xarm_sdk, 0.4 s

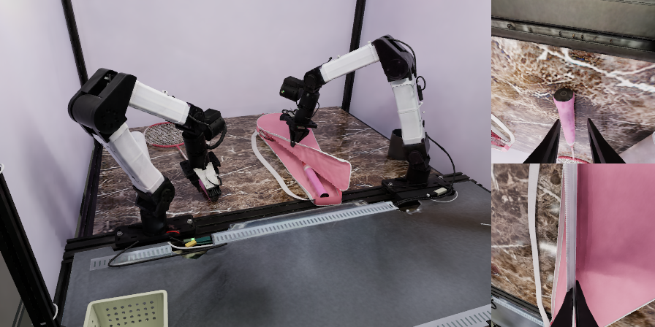R 286 -103 65, 4 25 -97, 17 -96 -24, 1. L 127 245 47, 17 -14 -98, -15 97 -16, 38. Camera -764 375 618, 84 -24 -49, -28 -96 0
right.set_servo_cartesian([286.5, -103.2, 64.9, -166.0, -4.8, 8.7])
right.set_gripper_position(12)
left.set_servo_cartesian([127.3, 244.8, 46.7, -170.5, 8.3, -169.8])
left.set_gripper_position(340)

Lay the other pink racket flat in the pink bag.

right.set_servo_cartesian([286.6, -103.1, 64.9, -165.9, -4.9, 8.7])
right.set_gripper_position(0)
left.set_servo_cartesian([141.9, 229.6, 19.0, -168.0, 9.6, -169.4])
left.set_gripper_position(352)
